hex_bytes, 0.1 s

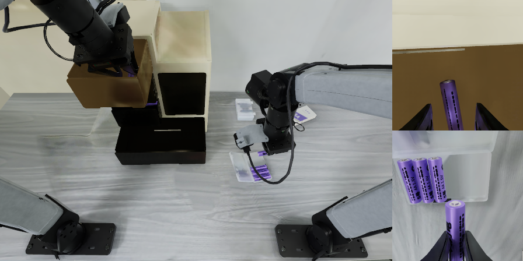R 205 498 303, 12 99 -1, -14 2 99, 14. L -153 270 366, 19 92 35, 98 -18 -4, 37. Camera 573, -1 80 60, 100 1 0

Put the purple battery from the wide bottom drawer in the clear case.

80A7F084380D7EC7FAE7F8008008008008008009EB
